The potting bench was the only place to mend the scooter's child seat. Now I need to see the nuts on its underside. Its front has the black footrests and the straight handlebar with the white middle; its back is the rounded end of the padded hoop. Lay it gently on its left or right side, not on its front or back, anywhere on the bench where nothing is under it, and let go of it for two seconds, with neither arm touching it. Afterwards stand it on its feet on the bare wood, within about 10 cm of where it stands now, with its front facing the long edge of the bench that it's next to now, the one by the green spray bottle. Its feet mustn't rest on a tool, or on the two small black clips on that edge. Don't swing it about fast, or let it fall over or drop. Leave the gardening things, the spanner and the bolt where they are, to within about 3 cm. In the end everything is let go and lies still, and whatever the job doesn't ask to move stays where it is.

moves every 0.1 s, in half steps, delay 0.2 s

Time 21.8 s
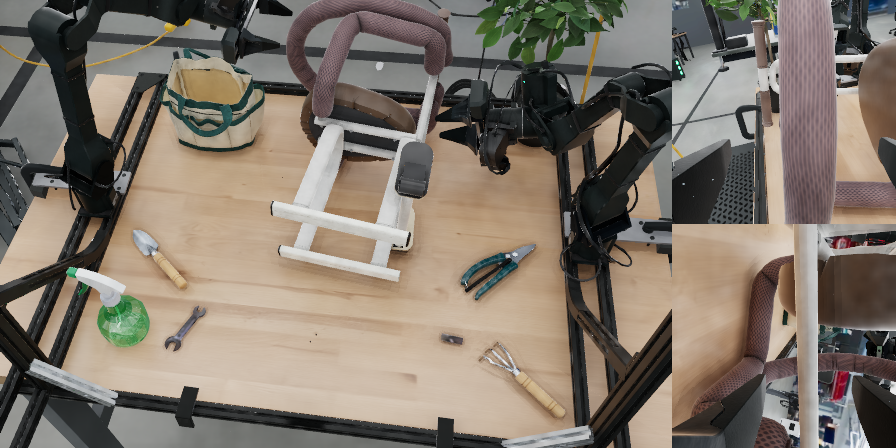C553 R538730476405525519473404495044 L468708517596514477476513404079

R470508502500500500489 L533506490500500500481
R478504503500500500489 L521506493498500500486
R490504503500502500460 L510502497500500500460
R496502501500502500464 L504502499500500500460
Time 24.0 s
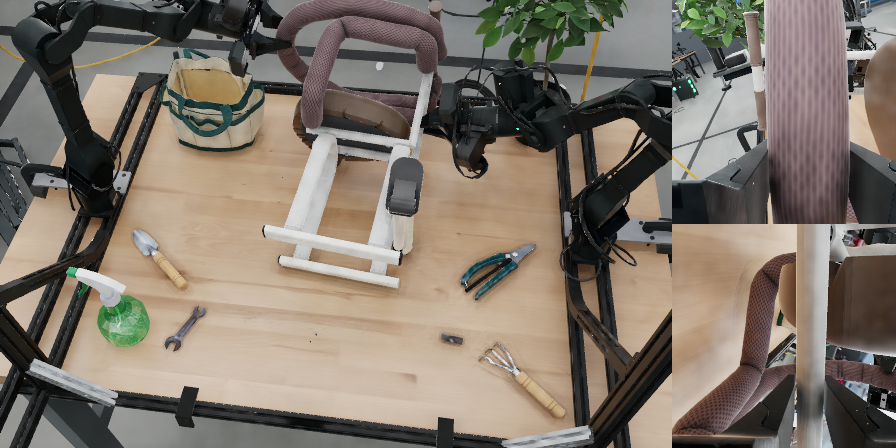C553 R527724471409533526462410479013 L471702504597512480477530407032

R486430455528500496490 L480418428529500490490
R486432451527500494490 L478420426529500490490
R486432451530498496490 L478424424529500490490
R485434448530498496490 L477426420529500490490
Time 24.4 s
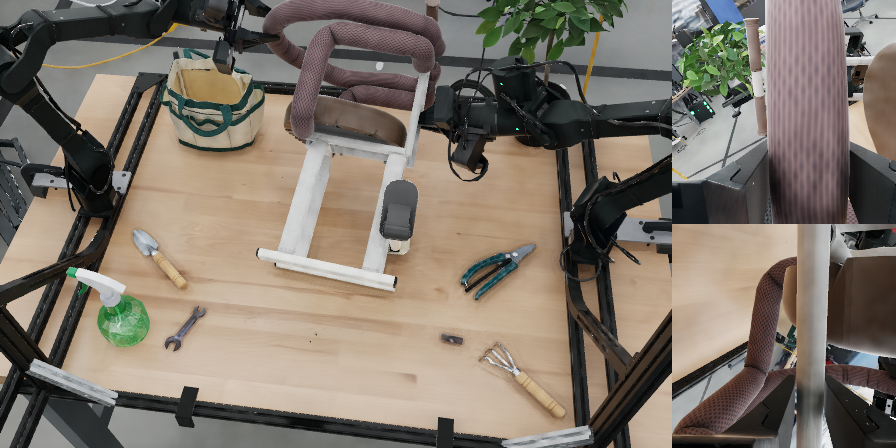C553 R524712461411534532455419461013 L467685488598510481479550416032

R485438446530500496490 L477430416529500490490
R484440442530498498490 L476436412531502490490
R482444440530496500490 L476440412529500490490
R482450438531490502490 L476448410529500490490
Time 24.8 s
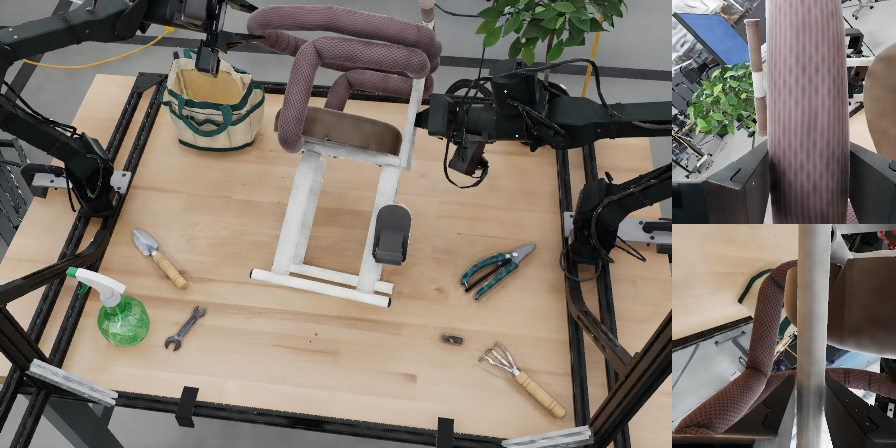C553 R521703450413531538452431446013 L463673472598509483481566427032

R481450436531486504490 L476452408529500490490
R479456432531482506490 L474460409529500490490
R479458430531480508490 L474466409529500492490
R481466430531478508490 L476474408527500492490
